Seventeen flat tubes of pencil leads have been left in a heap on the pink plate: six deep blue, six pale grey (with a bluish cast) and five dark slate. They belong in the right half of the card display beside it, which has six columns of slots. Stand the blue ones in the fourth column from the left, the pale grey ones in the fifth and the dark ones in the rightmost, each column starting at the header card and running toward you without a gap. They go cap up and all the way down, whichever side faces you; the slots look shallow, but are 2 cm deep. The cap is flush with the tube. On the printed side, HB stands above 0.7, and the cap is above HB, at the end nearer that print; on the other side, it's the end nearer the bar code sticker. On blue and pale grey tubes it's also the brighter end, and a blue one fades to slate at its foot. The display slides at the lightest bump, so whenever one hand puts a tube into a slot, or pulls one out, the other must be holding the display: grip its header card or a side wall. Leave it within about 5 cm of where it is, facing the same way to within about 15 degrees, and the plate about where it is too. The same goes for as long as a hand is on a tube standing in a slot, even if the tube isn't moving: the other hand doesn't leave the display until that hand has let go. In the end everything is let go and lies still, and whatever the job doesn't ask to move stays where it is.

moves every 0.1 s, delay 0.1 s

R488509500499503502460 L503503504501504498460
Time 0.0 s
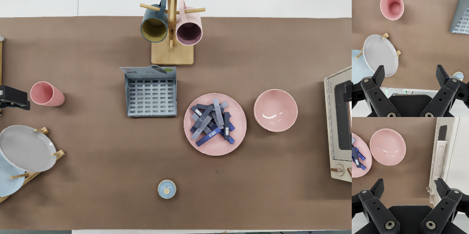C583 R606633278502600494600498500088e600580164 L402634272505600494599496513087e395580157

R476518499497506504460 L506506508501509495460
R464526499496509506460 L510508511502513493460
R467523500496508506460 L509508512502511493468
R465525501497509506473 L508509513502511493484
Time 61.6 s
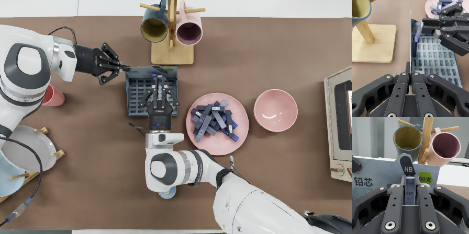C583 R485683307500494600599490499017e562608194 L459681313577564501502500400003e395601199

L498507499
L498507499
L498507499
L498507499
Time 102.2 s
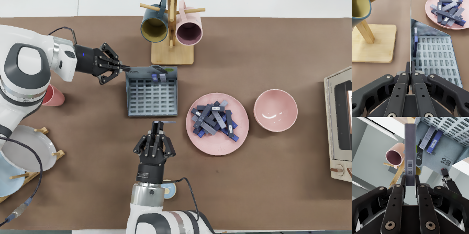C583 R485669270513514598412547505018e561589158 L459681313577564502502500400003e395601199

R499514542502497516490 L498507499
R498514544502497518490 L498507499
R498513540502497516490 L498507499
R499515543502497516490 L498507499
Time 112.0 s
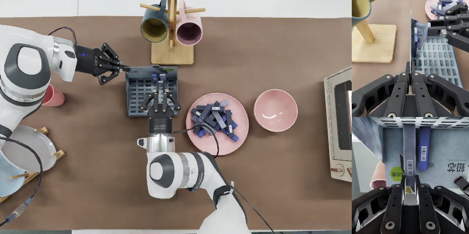C583 R486685303501507600400502501018e549604174 L459681313577564502502500400003e395601199

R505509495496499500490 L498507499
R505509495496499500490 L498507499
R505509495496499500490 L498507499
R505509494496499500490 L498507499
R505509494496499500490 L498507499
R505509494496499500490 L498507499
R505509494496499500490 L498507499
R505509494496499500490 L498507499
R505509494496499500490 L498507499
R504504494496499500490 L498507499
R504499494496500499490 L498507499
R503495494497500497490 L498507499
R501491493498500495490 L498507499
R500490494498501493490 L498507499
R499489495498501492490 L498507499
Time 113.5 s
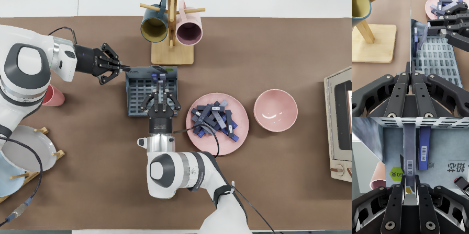C583 R486685303500508600400503500018e549604174 L459681313577564502502500400003e395601199

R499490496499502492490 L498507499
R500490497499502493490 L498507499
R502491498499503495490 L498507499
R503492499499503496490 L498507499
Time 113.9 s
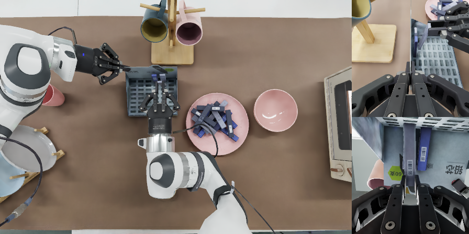C583 R485685303500508600400508499018e549603174 L459681313577564502502500400003e395601199

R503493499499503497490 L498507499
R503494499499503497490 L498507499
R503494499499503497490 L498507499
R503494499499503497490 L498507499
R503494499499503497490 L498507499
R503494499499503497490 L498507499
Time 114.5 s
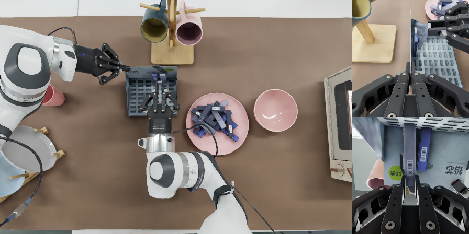C583 R486685303500508600400509499018e549603174 L459681313577564502502500400003e395601199

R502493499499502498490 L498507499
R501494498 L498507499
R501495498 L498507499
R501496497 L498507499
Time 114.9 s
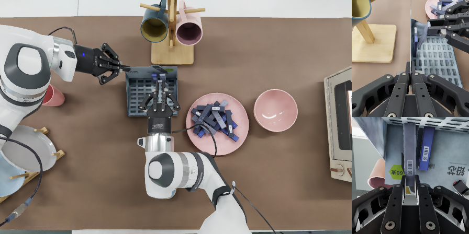C583 R486684303502509600401511501018e549603174 L459681313577564502502500400003e395601199

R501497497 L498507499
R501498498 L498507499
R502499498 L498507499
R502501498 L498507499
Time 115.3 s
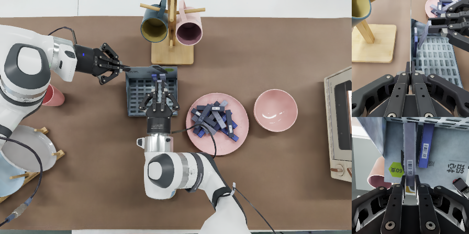C583 R485683303502509600401511501018e549603174 L459681313577564502502500400003e395601199

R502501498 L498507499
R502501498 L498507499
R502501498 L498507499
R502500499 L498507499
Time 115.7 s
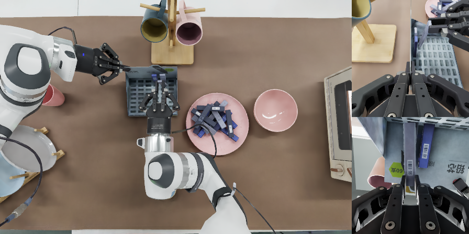C583 R486683303502509600401511501018e549603173 L459681313577564502502500400003e395601199

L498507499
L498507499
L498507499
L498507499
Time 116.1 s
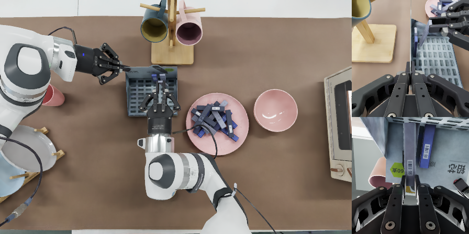C583 R486683303502509600401511501018e550603173 L459681313577564502502500400003e395601199

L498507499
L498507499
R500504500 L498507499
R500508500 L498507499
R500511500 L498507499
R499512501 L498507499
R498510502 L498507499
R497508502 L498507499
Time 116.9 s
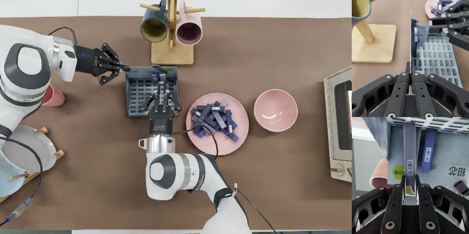C583 R487684302503510599401512501018e550602173 L459681313577564502502500400003e395601199

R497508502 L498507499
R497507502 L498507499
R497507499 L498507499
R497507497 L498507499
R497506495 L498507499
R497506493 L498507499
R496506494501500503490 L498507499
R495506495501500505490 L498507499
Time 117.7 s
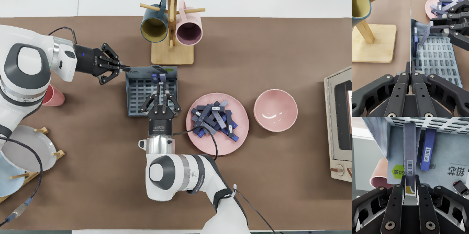C583 R487684302502509600401512501018e550602173 L459681313577564502502500400003e395601199

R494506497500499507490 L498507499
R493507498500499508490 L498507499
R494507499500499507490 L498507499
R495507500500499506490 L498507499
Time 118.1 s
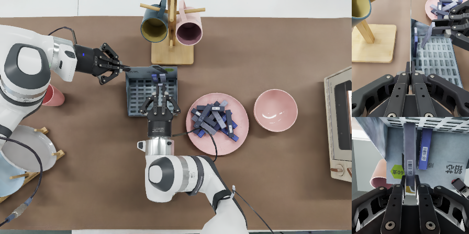C583 R486684301502509600400508501018e549602172 L459681313577564502502500400003e395601199

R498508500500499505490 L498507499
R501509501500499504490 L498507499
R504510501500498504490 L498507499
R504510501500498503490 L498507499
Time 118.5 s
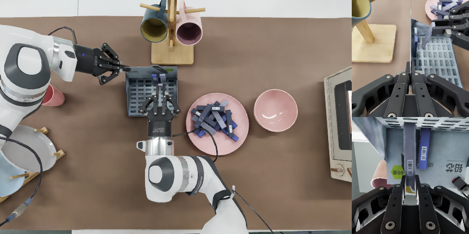C583 R486684301502509600400505502018e549602172 L459681313577564502502500400003e395601199

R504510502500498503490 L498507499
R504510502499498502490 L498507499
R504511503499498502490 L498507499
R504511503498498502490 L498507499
